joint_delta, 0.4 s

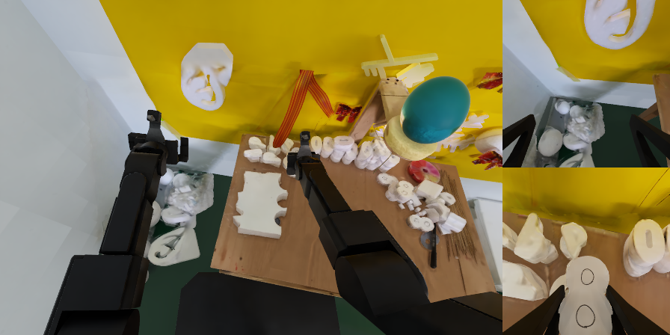R joints -19 -3 7 -45 -1 -6 17, 642 -138 69, 74 3 -68, 4 -100 0, 42. L joints 6 -9 -1 85 0 0 -34, 609 271 217, 84 8 -54, 0 -99 -15, 99. Torso joints 80. Base. Camera 219 25 735, 50 0 -87, 0 -100 0

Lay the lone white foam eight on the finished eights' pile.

R497500519507474492493536 B500500500
